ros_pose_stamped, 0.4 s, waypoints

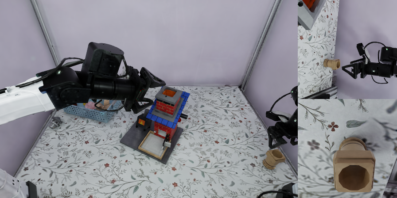R 206 -465 142, -2 2 -100, 18 -98 -2, 89. L 223 6 363, 43 -80 -42, 8 -43 90, 74. Camera -184 17 678, 77 1 -64, 1 -100 -1
right_pose: {position: {x: 0.2064, y: -0.4651, z: 0.1416}, orientation: {x: -0.996, y: -0.092, z: 0.008, w: 0.010}}
right_gripper: {position: 0.0893}
left_pose: {position: {x: 0.2232, y: 0.0056, z: 0.3631}, orientation: {x: 0.831, y: 0.148, z: 0.166, w: 0.510}}
left_gripper: {position: 0.0736}

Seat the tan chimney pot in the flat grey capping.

right_pose: {position: {x: 0.2024, y: -0.4680, z: 0.1335}, orientation: {x: -0.996, y: -0.087, z: 0.002, w: 0.001}}
right_gripper: {position: 0.0890}
left_pose: {position: {x: 0.2240, y: 0.0063, z: 0.3638}, orientation: {x: 0.831, y: 0.148, z: 0.165, w: 0.510}}
